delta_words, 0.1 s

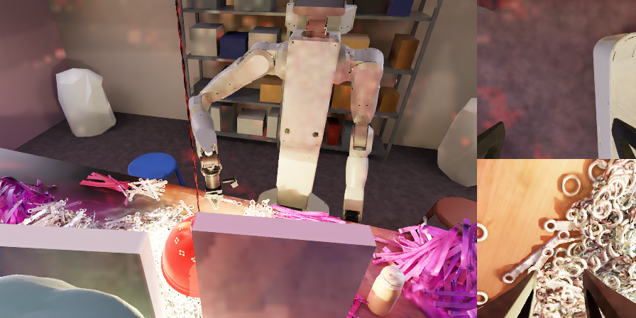R -100 867 925, 8 98 -18, 15 -19 -97, 39. L 600 1306 1026, 3 98 -19, -92 10 38, 89. Base. Camera 986, 0 57 82, 100 0 0

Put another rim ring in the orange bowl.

R left 25 down 9 away 21 tipaway 2 ccw 5 open 1 B500500500
